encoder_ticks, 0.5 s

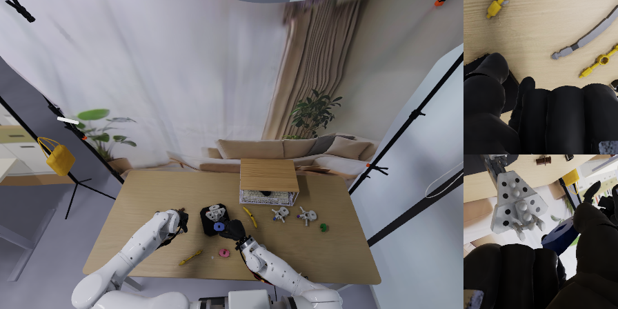R joints -81 -63 37 -101 -42 9 -24, 411 82 191, 15 95 -29, -94 5 -33, 38, tips -5 -120 210, 7 -165 203, -20 -127 106, -7 -125 94, 13 -116 90. L joints 40 -19 -27 -111 14 27 -49, 421 273 177, -31 -40 -86, 84 31 -45, 29, tips -17 134 206, 0 168 201, -19 130 105, -5 128 94, 12 123 87. Camera -52 61 1270, 67 -4 -74, -5 -100 1
1122,1327,2466,902,1573,2145,1776,38,-5,-120,210,7,-165,203,-20,-127,106,-7,-125,94,13,-116,90,2499,1830,1738,791,2211,2357,1495,29,-17,134,206,0,168,201,-19,130,105,-5,128,94,12,123,87

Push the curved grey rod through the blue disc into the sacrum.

1185,1303,2529,871,1693,2225,1960,24,-6,-119,210,7,-166,203,-20,-127,106,-7,-125,94,13,-116,90,2568,1854,1798,789,2353,2410,1622,32,-17,135,206,1,167,201,-19,130,105,-5,128,94,12,123,87
